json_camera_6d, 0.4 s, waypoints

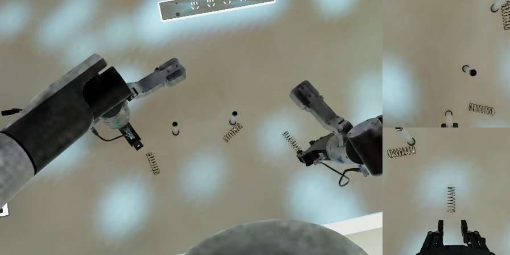R 257 48 1064, -20 5 98, 81 -56 19, 30. L -135 14 1068, 7 27 96, 59 76 -26, 11. Camera 1079, 0 -33 -94
{"right": {"position": [0.257, 0.048, 1.064], "rotation": [-0.555, -0.829, -0.070, 0.808, -0.557, 0.193], "gripper": 0.030}, "left": {"position": [-0.135, 0.014, 1.068], "rotation": [0.801, -0.588, 0.111, 0.594, 0.761, -0.260], "gripper": 0.011}}

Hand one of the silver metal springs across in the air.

{"right": {"position": [0.257, 0.046, 1.063], "rotation": [-0.555, -0.829, -0.073, 0.808, -0.558, 0.192], "gripper": 0.031}, "left": {"position": [-0.135, 0.015, 1.068], "rotation": [0.801, -0.588, 0.115, 0.595, 0.758, -0.268], "gripper": 0.000}}
